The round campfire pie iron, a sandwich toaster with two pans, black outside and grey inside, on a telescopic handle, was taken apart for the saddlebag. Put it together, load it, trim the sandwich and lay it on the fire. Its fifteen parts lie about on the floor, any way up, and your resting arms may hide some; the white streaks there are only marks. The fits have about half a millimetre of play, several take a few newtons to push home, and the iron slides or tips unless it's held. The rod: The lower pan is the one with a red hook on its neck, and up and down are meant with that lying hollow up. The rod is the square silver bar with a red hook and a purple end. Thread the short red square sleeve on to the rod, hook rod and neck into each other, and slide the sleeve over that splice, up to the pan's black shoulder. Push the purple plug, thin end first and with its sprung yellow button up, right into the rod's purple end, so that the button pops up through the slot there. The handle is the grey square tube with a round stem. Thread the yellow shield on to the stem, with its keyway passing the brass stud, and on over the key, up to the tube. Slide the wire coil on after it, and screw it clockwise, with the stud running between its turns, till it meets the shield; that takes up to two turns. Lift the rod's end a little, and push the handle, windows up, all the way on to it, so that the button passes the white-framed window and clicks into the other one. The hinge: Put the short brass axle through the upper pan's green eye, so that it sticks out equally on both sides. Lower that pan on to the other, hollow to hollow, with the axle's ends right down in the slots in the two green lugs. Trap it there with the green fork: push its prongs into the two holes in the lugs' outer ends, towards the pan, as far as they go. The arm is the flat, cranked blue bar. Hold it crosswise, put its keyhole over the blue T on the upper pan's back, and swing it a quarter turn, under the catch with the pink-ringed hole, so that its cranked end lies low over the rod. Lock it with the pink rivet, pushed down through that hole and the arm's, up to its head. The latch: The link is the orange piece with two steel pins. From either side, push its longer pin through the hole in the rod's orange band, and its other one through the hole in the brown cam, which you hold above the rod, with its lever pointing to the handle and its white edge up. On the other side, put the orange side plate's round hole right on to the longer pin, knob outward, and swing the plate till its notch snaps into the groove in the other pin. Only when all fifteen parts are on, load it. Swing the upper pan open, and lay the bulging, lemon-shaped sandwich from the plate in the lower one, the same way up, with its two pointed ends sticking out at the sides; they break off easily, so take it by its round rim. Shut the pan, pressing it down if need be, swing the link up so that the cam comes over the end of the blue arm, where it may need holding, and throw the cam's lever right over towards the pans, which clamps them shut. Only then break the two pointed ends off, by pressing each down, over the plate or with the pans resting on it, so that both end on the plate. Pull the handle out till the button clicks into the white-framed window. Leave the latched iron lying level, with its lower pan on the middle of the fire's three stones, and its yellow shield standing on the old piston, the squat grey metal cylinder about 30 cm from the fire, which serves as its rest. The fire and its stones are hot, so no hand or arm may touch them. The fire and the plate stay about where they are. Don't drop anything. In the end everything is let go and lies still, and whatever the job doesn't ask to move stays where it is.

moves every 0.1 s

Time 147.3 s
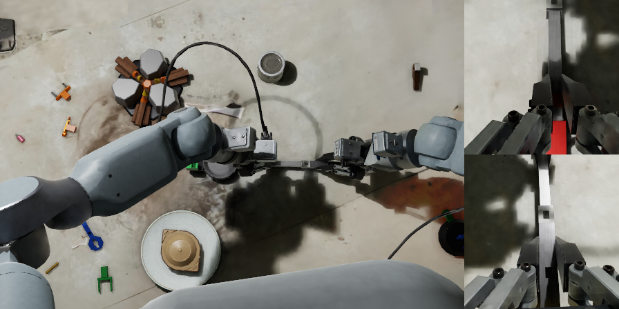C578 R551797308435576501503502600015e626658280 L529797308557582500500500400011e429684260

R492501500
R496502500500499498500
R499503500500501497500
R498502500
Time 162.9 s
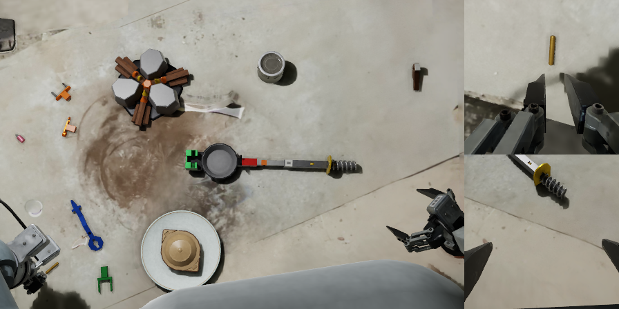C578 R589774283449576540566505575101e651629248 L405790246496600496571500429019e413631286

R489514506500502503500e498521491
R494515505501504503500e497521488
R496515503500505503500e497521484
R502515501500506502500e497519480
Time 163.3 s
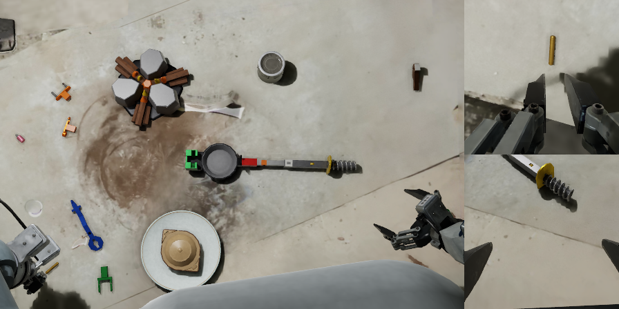C578 R585780284447573543570509571101e650638242 L405790246496600496571500429019e413631286

R509515500500508501500e497517477
R515515496499509500500e497514473
R522514494499510499500e496511470
R530513491499511498500e496508469
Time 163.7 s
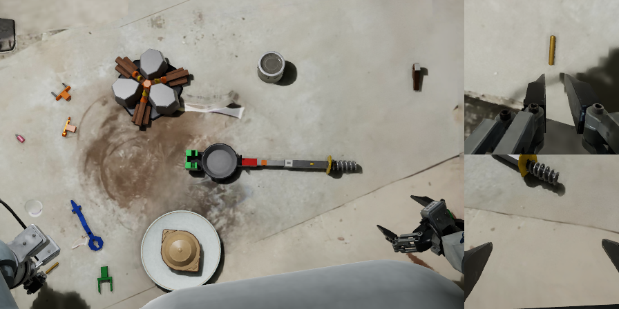C578 R589785283451573548577510563101e649643232 L405790246496600496571500429019e413631286

R537512487499511497500e496504468
R543510484498511496500e496501468
R547508482498511496500e496498469
R549505481499510495500e496496471
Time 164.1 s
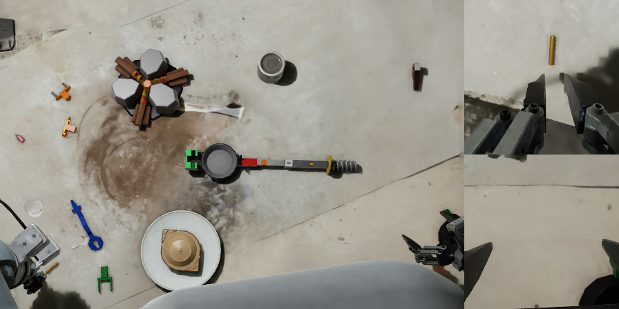C578 R607789276464576553587508548101e648644218 L405790246496600496571500429019e413631286

R549503480499509494500e496493473
R546500480498508495500e496492476
R542499481498507495500e497492480
R537498484499506495500e497493484
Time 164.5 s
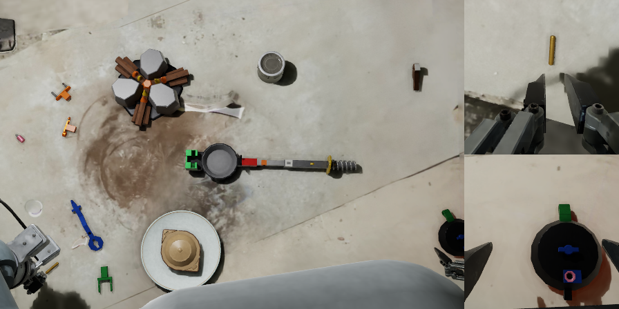C578 R625789268475580555592502538101e647641209 L405790246496600496571500429019e413631286

R527498488499504497500e498494489
R516498494500503498500e499496494
R508499500e500499497
R502499501
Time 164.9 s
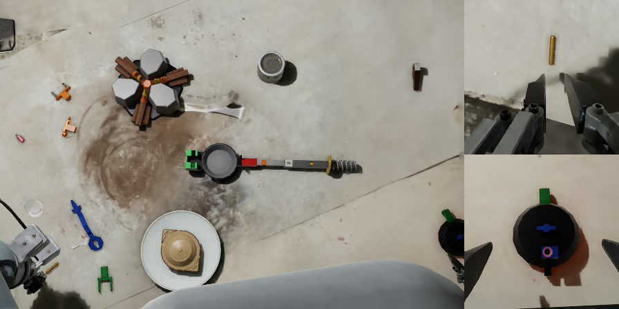C578 R630789266479580556594500535101e646640206 L405790246496600496571500429019e413632286

R501499502
R501499502
R501499502
R501499502
R501500502
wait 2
R499508503 L500508500500502500500
R498516505 L499517501500505500500
R497518505 L499518501500504500500e485512487
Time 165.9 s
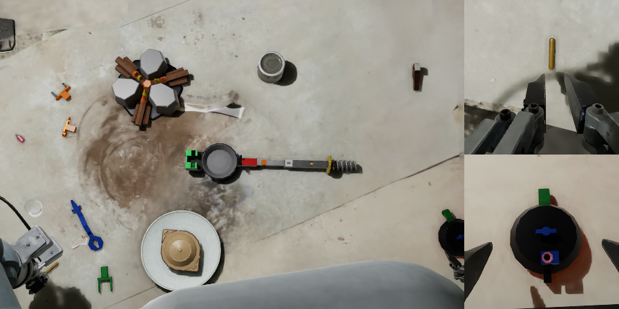C578 R630793267479580556594500535101e645644205 L405794246496600496567500426019e413635285

R498516505 L498514501e476506482
R499510504 L498508502
R499508503 L501508502
R499508503 L499509500e484504486
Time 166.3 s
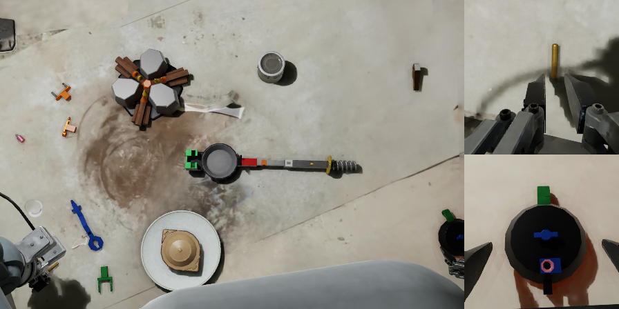C578 R629797270479580556594500535101e643648205 L405798246496600496567500426019e408637281

R499507502 L498507498e480502483
R499506502 L499503500501498500492
R498507502 L501501501501499499492
R498507503 L499500500500500500494
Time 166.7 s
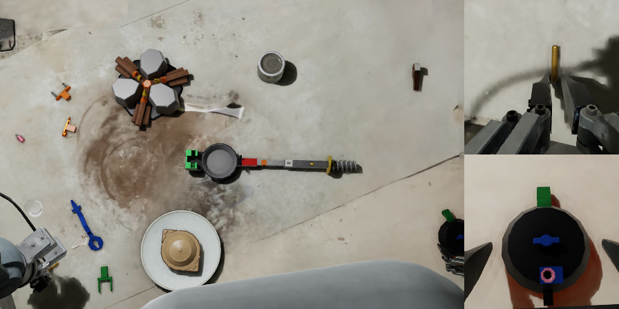C578 R629799271479580556594500535101e642651205 L405799246496600497567500426012e403637276

R499505500 L499501499e487498488
R500502499 L499501499e484498486
R499501498 L499502500
R499501498 L500502501
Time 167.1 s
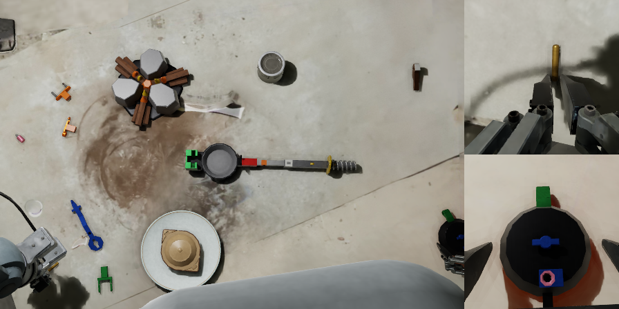C578 R629799272479580557594500535101e641652205 L404800246496600497567500426010e400637273

R499501498500499500460 L500501499500500500490
R499501498500499500460 L500500499500500500490e496500496
R499501499500500500460 Le496500496
R499501499500500500460
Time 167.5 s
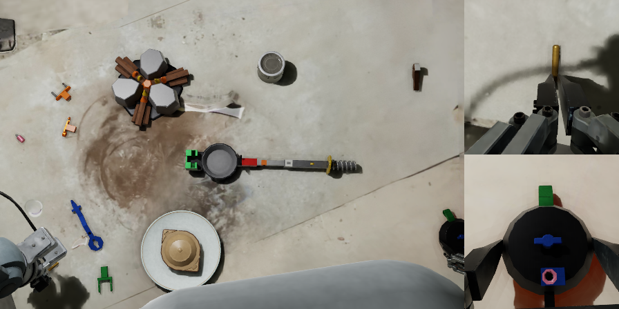C578 R629799271479580557594500535082e641652205 L405800246496600497567500426005e399637273

R499501499499500500460
R499501499499500500460
hold
R499501499
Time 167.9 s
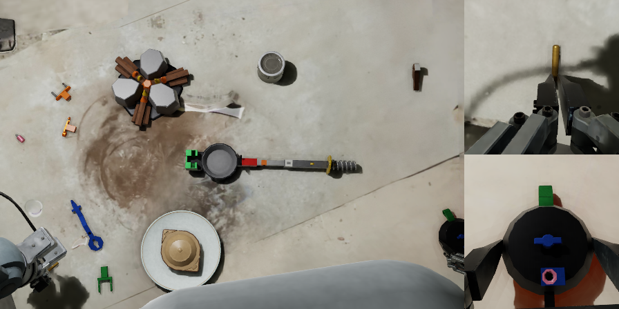C578 R629799272479580556594500535082e641652205 L404800246496600497567500426005e399637272

R499501499
R499501498
R500501498
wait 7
R500491499 L502490502
R500480499 L505481505
R499471503 L509475508501502500496
R497468506 L512473509500504500496e493473499
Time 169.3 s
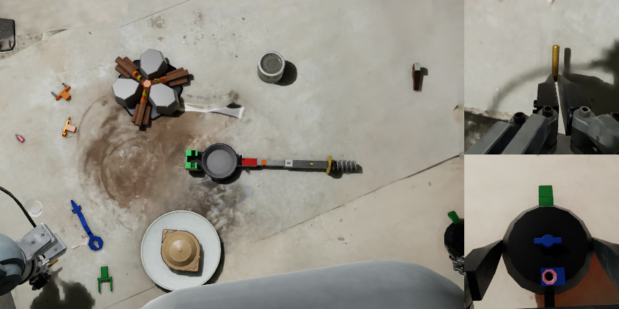C578 R629794270480581555594500535082e645644206 L406794248495600498566501425005e399631273

R490469508502498501490 L519478508499511499496e499479503
R484470510502496501490 L526483513501516499496
R473480514502494501490 L525488510500516500496
R465489516501492500490 L521491507500514500496
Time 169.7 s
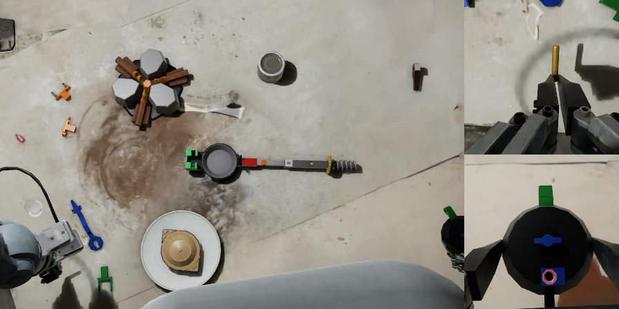C578 R622784272476581553591499542082e649635211 L415786253495600498548501413005e402624278

R464493516501492500490 L516492506500513500496e506495505
R464494518502492501490 L515492505499512500496e503494503
R464496517501492501490 L517493507500511499496
R464496518501492501490 L518493508500512499496
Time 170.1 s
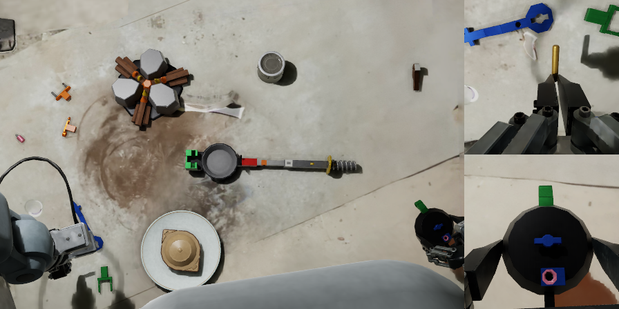C578 R608783275470581549585500552082e649636214 L421783255495600499532500405005e405623281

R476495514502495501490 L511495505500508500496
R476496514502495501490 L510495505500508500496
R469498514501492500490 L513494506500511500496e505496504
R462496519501491501490 L516493508500512500496e507495505
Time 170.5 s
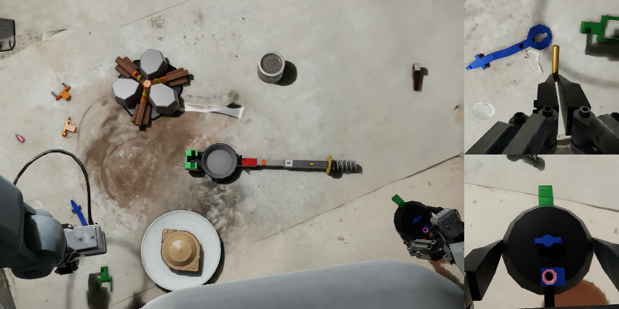C578 R599783278466582547580499560082e649639215 L425782257495600499519500402005e408621283

R475495514501495501490 L511495504500507500496
R475495513502495501490 L511495505500508500496
R469498513501493500490 L514494506500511500496
R462496518501492501490 L517493507500512500496
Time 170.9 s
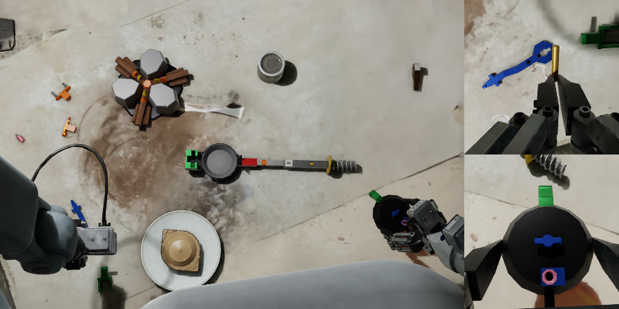C578 R586783282461582542573500569082e648643216 L431779260495600500504501400005e413620287

R474495515502495501490 L510495504500507500496e504497503
R475495514502495501490 L511495505500508500496e504496502
R469497513501492501490 L513494506500510500496
R462495518502491502490 L518493508500512499496
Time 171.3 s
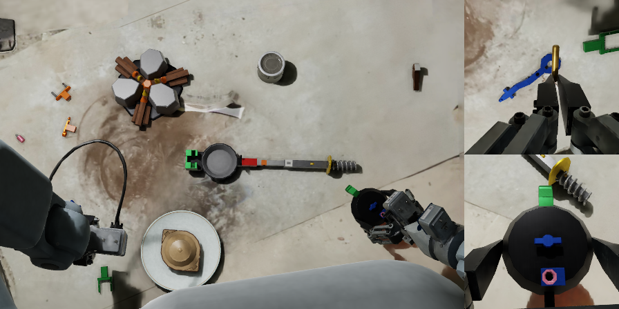C578 R574783285457582538565500576082e646649218 L436777262495600501490501400005e416618290

R476495514502495501490 L510495504500508500496
R476496513501496501490 L510495504500508500496
R469497514501493500490 L513494506500511500496
R461494518502491501490 L516493508500512500496
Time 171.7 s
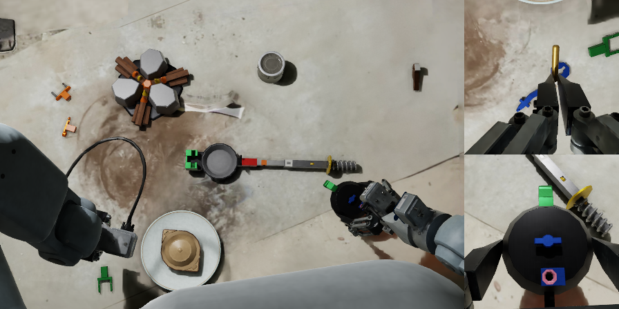C578 R563783288453582533558500582082e643655220 L441775265495600502476501403005e422616293

R475495514501495501490 L510496505500508500496e505497502
R476496514501495501490 L510497507500508500496e504497502
R469497514501492501490 L512497510500510500496
R463495517501492501490 L517496514501512500496
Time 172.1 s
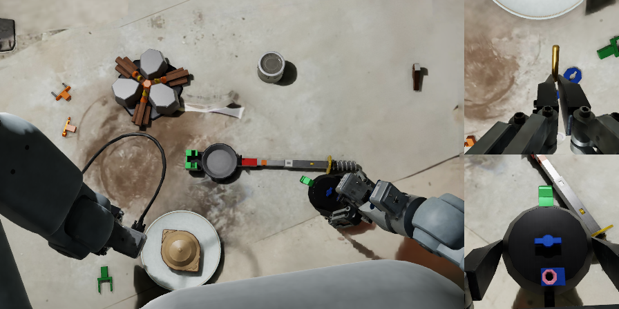C578 R552783291450582528549500587082e640662223 L446773268496600502463501407005e426615295

R478496513501496500490 L510497509501507500496
R476496513502495501490 L509499511500508500496e504498501
R469497513501492501490 L511501515500511500496e506498502
R463495517501492501490 L515502522501512500496
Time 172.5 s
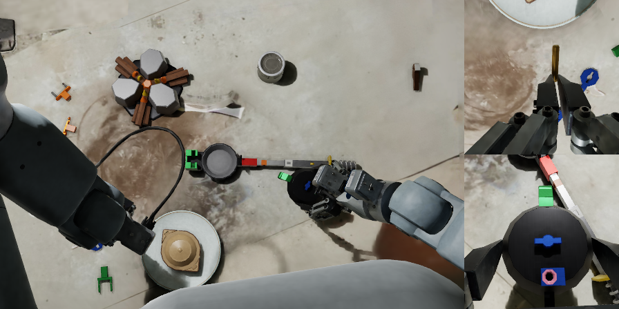C578 R540783294448582523540500591082e636669228 L451773272496600503450500413005e430614296

R478496514502495500490 L509501515501507501496
R477497513501495501490 L510502517501507500496e501500500
R471499513500493500490 L511504521500511500496e500501500
R463495518501492501490 L514505526501511500496
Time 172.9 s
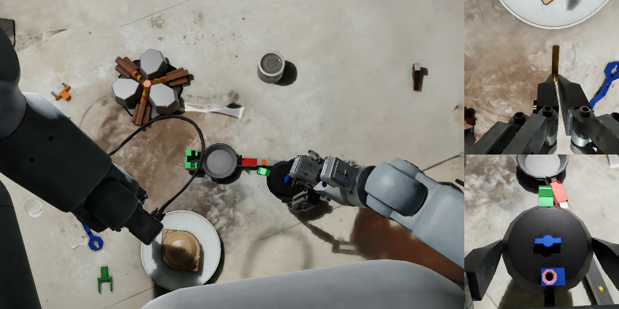C578 R529783298446582517531501595082e630675234 L455774279496600503438501421005e433614297

R477496513502495501490 L509503517501507500496
R478497512502495501490 L509503516501508500496e498503500
R471499512501492500490 L511504520500511500496e497504499
R463496517501491501490 L515505526501511500496
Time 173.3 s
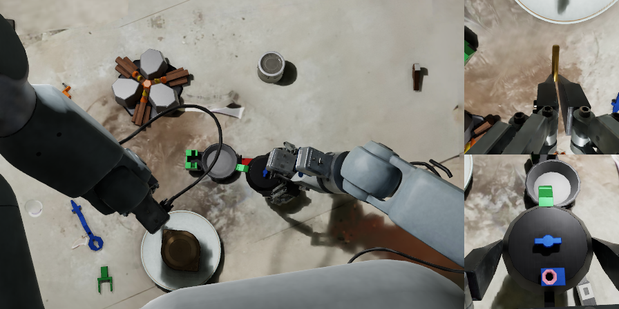C578 R518782301444582512521500598082e624681241 L459776286497600504428501431005e434615298

R478496514501495501490 L509503518501507500496
R479498513501495500490 L509503516500507500496e496505499
R472499513500493500490 L510504520500511501496e495507499
R462495517501492501490 L516505526501511500496
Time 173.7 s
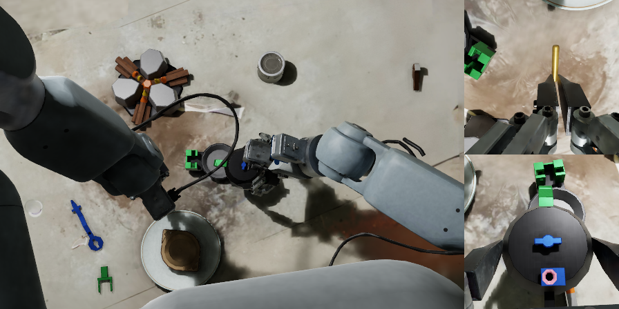C578 R507782304443582506512501599082e616686249 L463777293497600505419501442005e436616298

R479497513501495500490 L510503516501507500496
R479499511501495501490 L511504520501509500496e499506500
R474501512501493500490 L515506526500514500496e501509500
R475498512501494501490 L514504525500510499496
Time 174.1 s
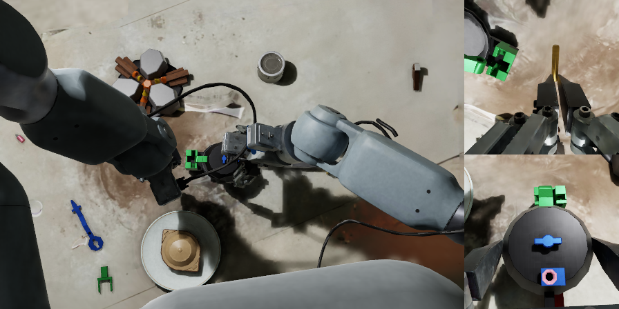C578 R497782307443582501503501600082e609689256 L468779301499600505411501455005e438619299

R489506509 L514504525501511500496
R498516505 L517506528501515501496e507510501
R498512502 L513504524501511501496e496512499
R498503503 L513504525500510499496
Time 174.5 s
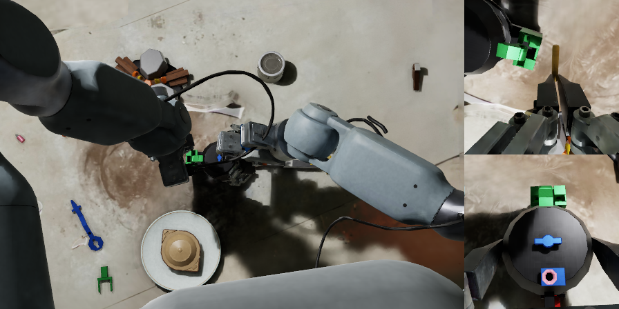C578 R495787308444583500502501600082e605690258 L474780310499600506405501470005e440621299

R498498504 L515506526500514500496
R497497504 L513504526502511501496
R497497504 L510504520501509500496e495514498
R498498503 L508504518500509500496e488516496
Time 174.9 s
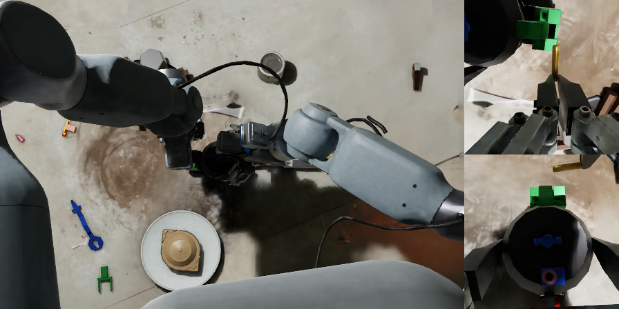C578 R495787308443582500502501600082e605690258 L479782318500600506401501489005e443625300

R499498503 L509503517500506500496
R499497503 L509502515500505500496
R499498502 L507502512500505500496e493512497
R499498502 L504501508501503500496e485514495
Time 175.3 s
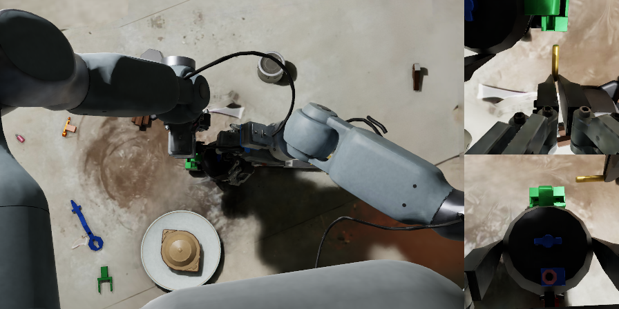C578 R495787308443582500501501600082e605690258 L482783324501600506400501498005e441629299

R499498502 L502503501
R499498502 L502505497500501500496
R499498502 L501506497e489514495
R500498502 L501505497500502500496e486516493
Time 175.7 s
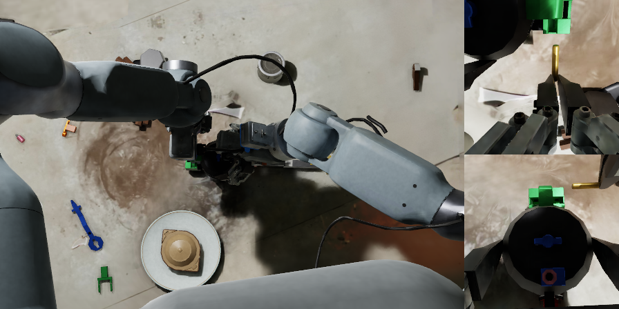C578 R495787308443582500502500600082e605690258 L482785323501600507400501500005e438633297

L502505495
L502503498
hold
L500500503
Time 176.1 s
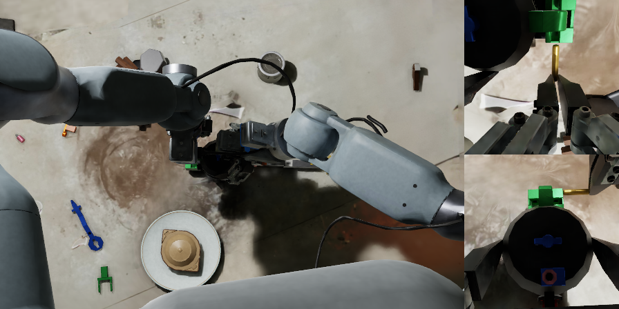C578 R495787308443582501502500600082e605690258 L483786322502600506400502500005e436636296

L500500502
hold
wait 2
L500500497
L499501494501501500496
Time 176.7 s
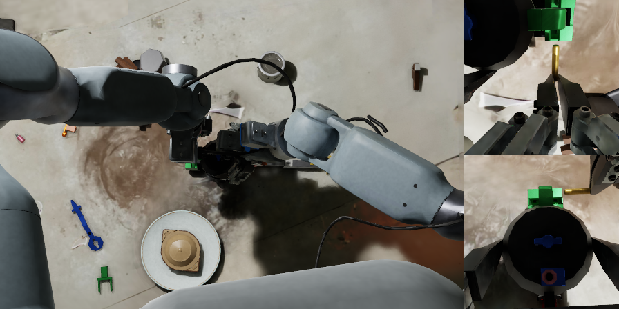C578 R495787308443582501502500600082e605690258 L483786322501600507400501500005e435636296

L499501492
L498501492e485509493
L498501493e483511492
L501501491
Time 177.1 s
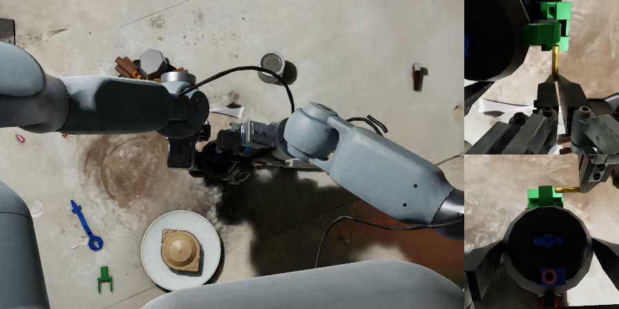C578 R495787308443582501502500600082e605690258 L482787319501600507400501501005e431638294

L502499493
L500499494
L500499493e490506494
L500500493e490507495
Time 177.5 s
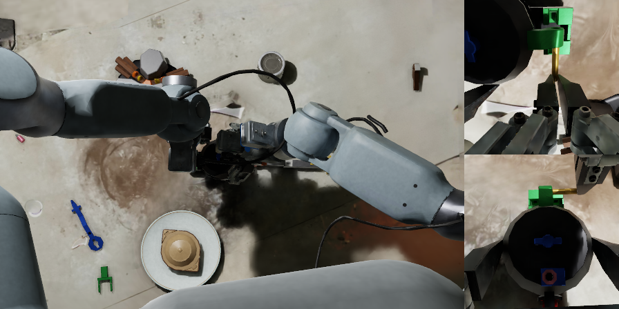C578 R495787308443582501501500600082e605690258 L482786319501600508400501501005e430639293

L501501494
L500501495
L500501495
L500501495
L500501495
L499501495
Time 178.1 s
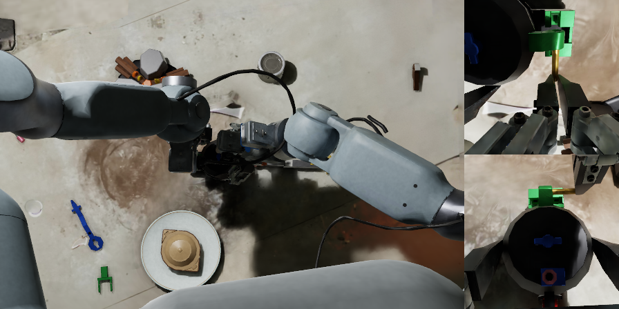C578 R495787308443582501501500600082e605690258 L483786318502600508400502501005e429640293

L499501496
hold
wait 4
L499500498
L499500495
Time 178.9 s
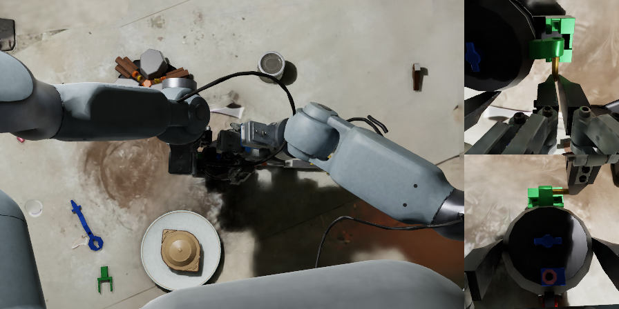C578 R495787308443582501502500600082e605690258 L483786316502600507400502501005e428640292

L499500493
L499500493
L500500493e491506494
L500500493e490507493
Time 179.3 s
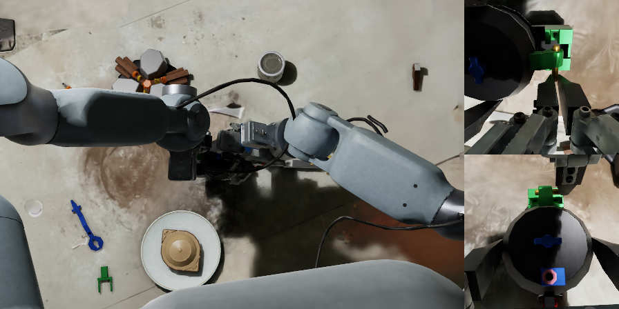C578 R495787308443582501502500600082e605690258 L483786314501600507400501501005e427641291

L500500494
L500500497
hold
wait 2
L500500500501500500514
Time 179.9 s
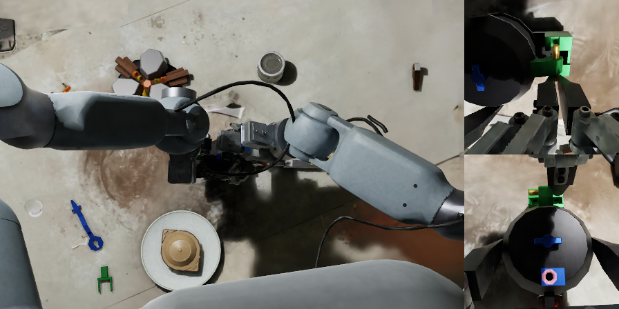C578 R495787308443582501502500600082e605690258 L483786313502600507400502501005e426642290

L500500500501500500512
L499492500500500500509
L499485499
L500487500
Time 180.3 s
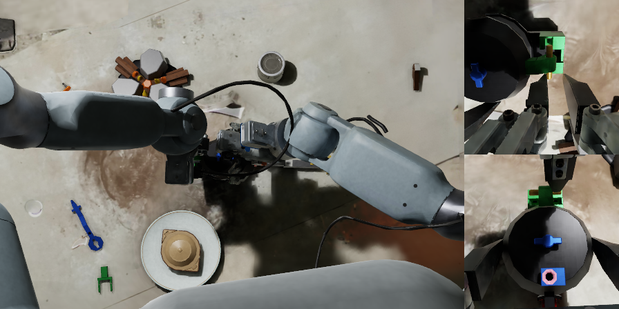C578 R495786309443582501502500600082e605690258 L481784312501600507400501500016e424640290

L497493501
L493495503e489498495
L491495504e489498495
L495496503
